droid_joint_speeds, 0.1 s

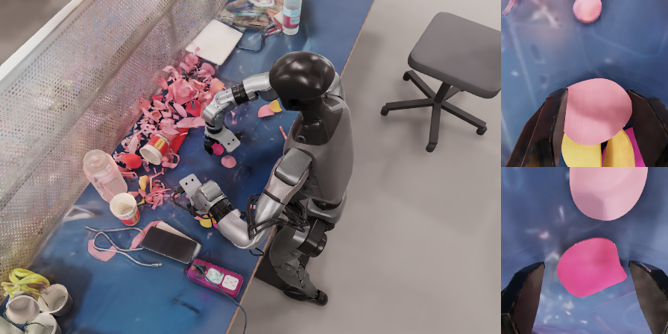R joints -92 -11 84 58 -15 -34 68, 309 -6 16, -1 -2 -100, 30 95 -3, 62. L joints -24 62 -7 -17 -53 79 -12, 244 214 16, 30 -23 -93, -48 -87 6, 43. Camera -163 660 1158, 25 -48 -84, -89 -46 -1

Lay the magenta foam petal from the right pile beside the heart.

[0.00, 0.00, 0.00, 0.00, 0.00, 0.01, 0.00, 0.24, 0.03, 0.07, 0.02, -0.02, 0.03, -0.08, -0.06, 0.15]
